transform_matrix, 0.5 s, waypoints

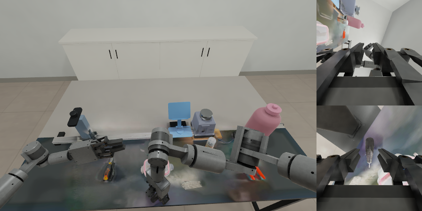R 297 5 58, 0 1 -100, 76 65 1, 42. L 438 162 243, 12 -98 18, 27 21 94, 20. Base. Camera 107 1 818, 70 0 -71, -1 -100 0
right matrix: -0.646 0.763 -0.002 0.297 0.763 0.646 0.011 0.005 0.010 0.006 -1.000 0.058; gripper: 0.042
left matrix: 0.957 0.266 0.118 0.438 0.063 0.207 -0.976 0.162 -0.284 0.941 0.182 0.243; gripper: 0.020
base: 0.000 0.000 0.000

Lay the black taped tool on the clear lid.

right matrix: -0.639 0.769 0.000 0.302 0.769 0.639 0.011 0.008 0.009 0.007 -1.000 0.018
left matrix: 0.957 0.266 0.119 0.438 0.064 0.207 -0.976 0.162 -0.284 0.941 0.181 0.243; gripper: 0.022
